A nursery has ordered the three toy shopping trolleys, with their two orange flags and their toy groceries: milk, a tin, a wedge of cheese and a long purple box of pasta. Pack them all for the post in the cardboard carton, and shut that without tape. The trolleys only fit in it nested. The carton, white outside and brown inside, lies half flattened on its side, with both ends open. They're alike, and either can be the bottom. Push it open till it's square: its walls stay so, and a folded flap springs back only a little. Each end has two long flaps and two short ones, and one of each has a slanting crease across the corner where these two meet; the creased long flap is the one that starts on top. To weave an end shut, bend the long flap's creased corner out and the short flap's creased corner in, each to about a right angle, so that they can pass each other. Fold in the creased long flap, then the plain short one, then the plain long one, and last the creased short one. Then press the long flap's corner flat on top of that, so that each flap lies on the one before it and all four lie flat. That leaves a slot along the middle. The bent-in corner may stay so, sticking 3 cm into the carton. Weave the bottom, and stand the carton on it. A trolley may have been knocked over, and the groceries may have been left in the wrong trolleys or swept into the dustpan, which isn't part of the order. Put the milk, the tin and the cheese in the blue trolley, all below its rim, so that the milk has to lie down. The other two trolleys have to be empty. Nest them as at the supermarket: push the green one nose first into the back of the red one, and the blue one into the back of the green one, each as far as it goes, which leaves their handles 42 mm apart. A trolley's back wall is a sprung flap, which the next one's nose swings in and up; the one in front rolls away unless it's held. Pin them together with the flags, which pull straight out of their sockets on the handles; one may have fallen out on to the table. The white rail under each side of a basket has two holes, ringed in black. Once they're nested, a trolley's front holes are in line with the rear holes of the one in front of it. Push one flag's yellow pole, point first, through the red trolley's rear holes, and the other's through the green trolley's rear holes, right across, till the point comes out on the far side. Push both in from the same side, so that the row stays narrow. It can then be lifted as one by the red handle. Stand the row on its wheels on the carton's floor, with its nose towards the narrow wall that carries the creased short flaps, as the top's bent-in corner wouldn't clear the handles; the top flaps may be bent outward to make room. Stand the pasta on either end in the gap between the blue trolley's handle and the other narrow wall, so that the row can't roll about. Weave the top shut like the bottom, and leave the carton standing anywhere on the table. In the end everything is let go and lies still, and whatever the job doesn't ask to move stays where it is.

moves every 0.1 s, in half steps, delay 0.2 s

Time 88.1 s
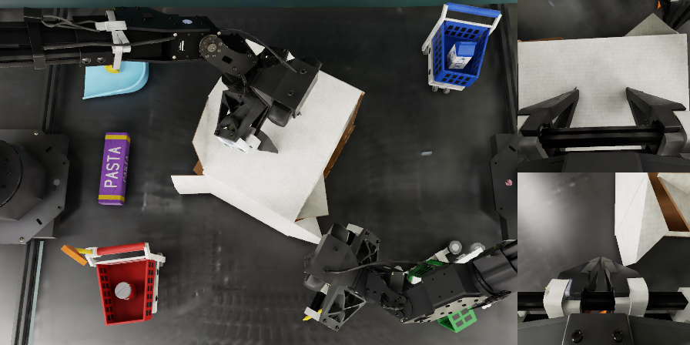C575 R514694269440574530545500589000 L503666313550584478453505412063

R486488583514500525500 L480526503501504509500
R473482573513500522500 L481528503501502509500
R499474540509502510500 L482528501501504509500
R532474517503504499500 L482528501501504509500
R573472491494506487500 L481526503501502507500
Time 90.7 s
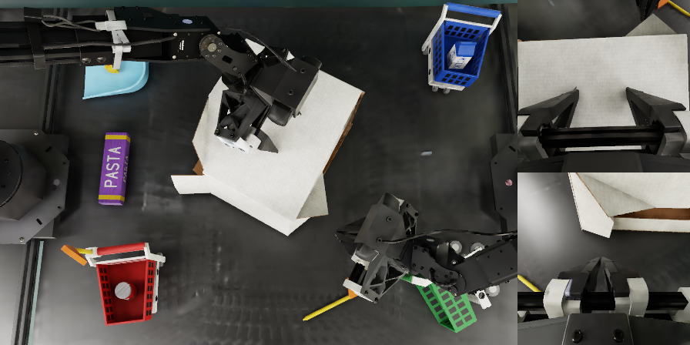C575 R526685277436570531545501590000 L503666313550584478453505412063

R509444515 L481526503501504507500
R504446517 L482526501501504507500
R499436519 L482528501503504508500
R494432519500504500500 L482526501501504507500
R465462523 L481528503501502509500
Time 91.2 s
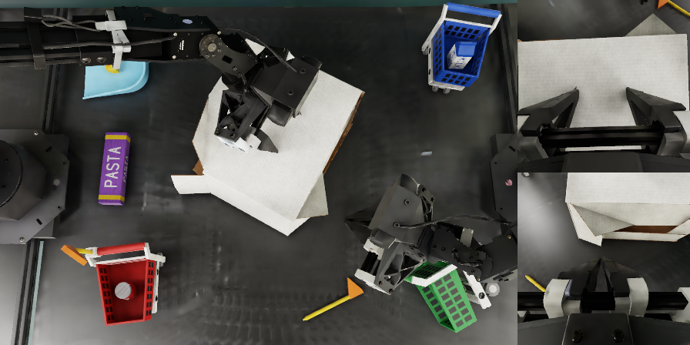C575 R528672281437570532544499590000 L503666313550584478453505412063

R440490525 L480526501501504509500
R427506531 L481526503501502507500
R446528506 L481526503501502507500
R465546479 L481528503501502509500
R468552468 L481528503501504509500
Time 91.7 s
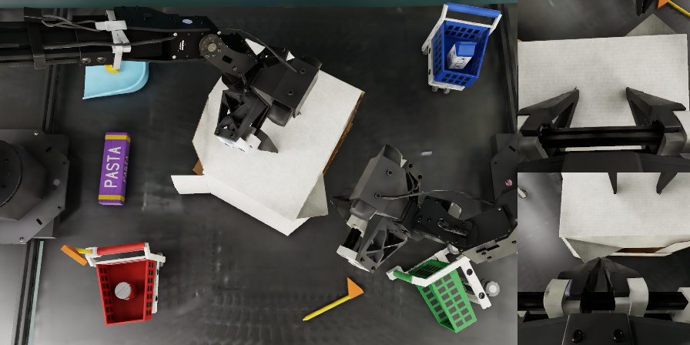C575 R519669288437570534548500588000 L503666313550584478453505412063

R461550467 L481526503501504509500
R454536479 L482526501501504507500
R450524491 L482528501503504508500
R463510496 L482526501501502507500
R475502498 L481526503501502507500
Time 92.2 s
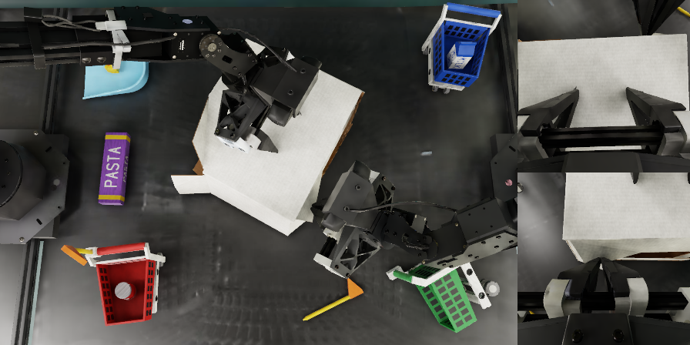C575 R513679285437570534546499589000 L503666313550584478453505412063

R484498496 L482526501501504507500
R486500497 L481526503501502507500
R515492495 L486496498501504507500
R549484496 L489468496501504507500
R569480494 L493446495501502507500
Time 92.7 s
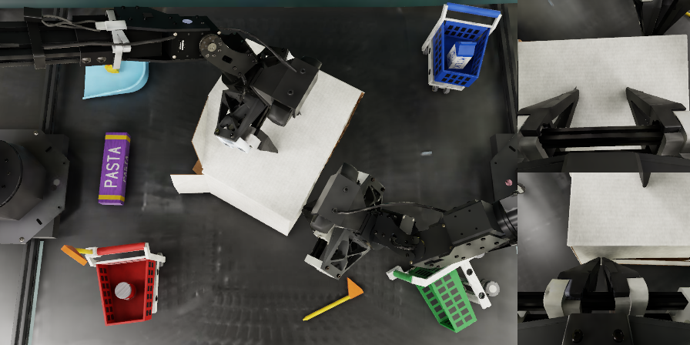C575 R511680285437570533546500589000 L503666313549584478453505412063

R582480488 L495446513497502501492
R589484488 L490456530493504495492
R585486491 L486466544491504494495
R559494494 L479480567487502488493
R530502495 L474492576484502485493
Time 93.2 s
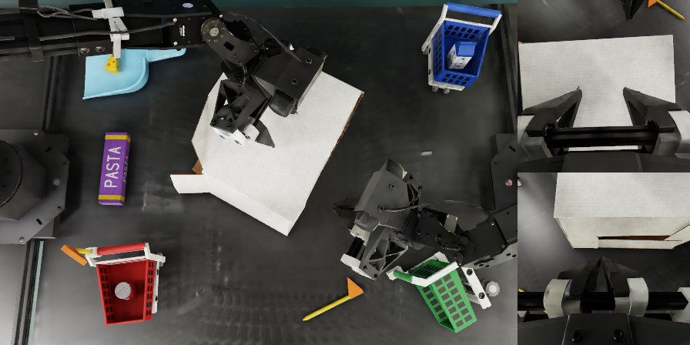C575 R527674284436569533547501588000 L501660316546585472449499414054

R516506498 L470502579482500486500
R512506496 L465512576482500486492
R510506496 L464514574481500482493
R510506496 L464512572482498480500
R508506497 L464508574485494479492
